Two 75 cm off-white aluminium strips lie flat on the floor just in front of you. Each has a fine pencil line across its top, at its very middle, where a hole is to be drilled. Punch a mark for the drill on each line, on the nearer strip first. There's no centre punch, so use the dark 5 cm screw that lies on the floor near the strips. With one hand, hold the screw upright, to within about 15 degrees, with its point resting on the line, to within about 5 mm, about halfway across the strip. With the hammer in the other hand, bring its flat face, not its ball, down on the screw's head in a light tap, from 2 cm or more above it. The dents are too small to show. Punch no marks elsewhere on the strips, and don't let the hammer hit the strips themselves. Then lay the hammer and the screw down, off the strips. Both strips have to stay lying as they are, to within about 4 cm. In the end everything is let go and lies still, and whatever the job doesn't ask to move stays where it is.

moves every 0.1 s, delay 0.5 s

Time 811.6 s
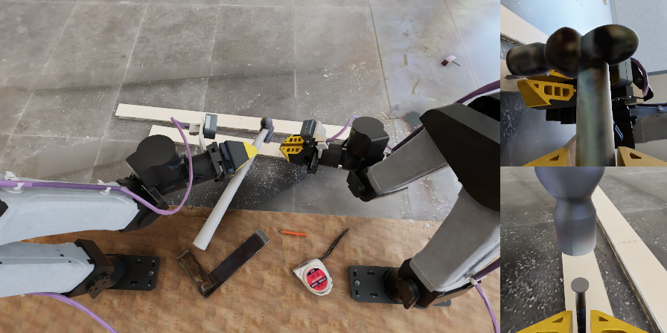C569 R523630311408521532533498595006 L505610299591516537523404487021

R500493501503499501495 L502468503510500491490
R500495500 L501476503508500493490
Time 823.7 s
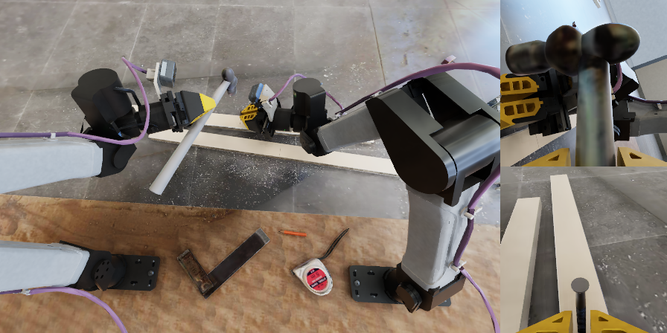C569 R497631334409531529530498595006 L483601325592518534531413462021

R532479504501498480495 L491521529512506521490
R535480503500498479495 L492519530513506521490
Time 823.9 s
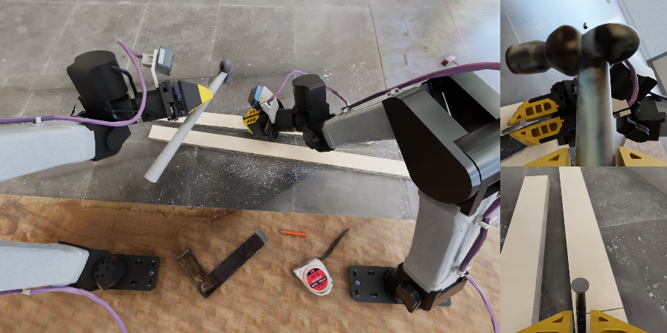C569 R500633331412539525528500596006 L482599330591521535536419454021

R537480501499498477495 L493518530513506521490
R540479501499497476495 L493518530513506520490
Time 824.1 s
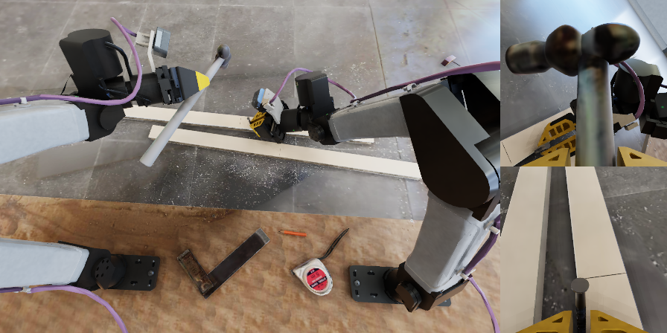C569 R505635331417551521525501597006 L480596337590526536543432441021

R543478500499497474495 L492519530512506520490
R545476501498497473495 L491521530512506520490
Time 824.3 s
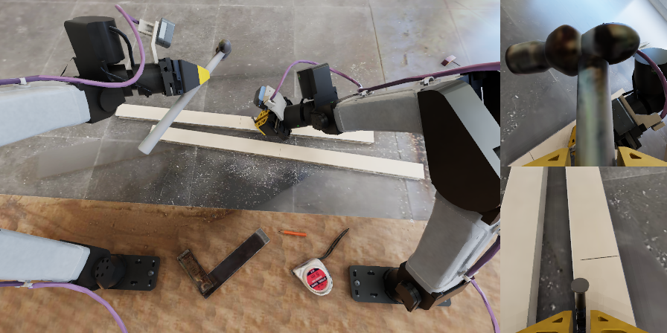C569 R508634331420557519524500597006 L480597342588530536547439436021

R547477501497497472495 L490521530512506520490
R547478503497498471495 L490521531512506520490
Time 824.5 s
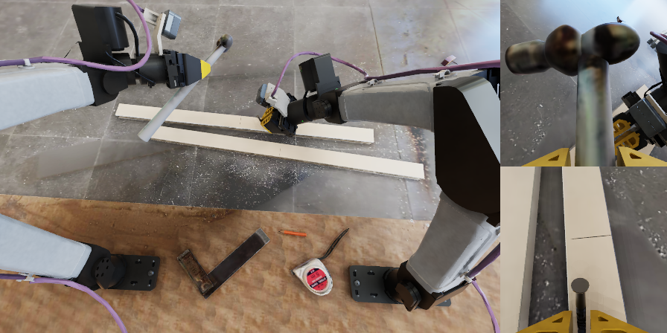C569 R512634332426566517522500598006 L480599348585536538552450430021

R548485502496498470495 L489521532512506519490
R549493502494499469495 L489522533512506519490
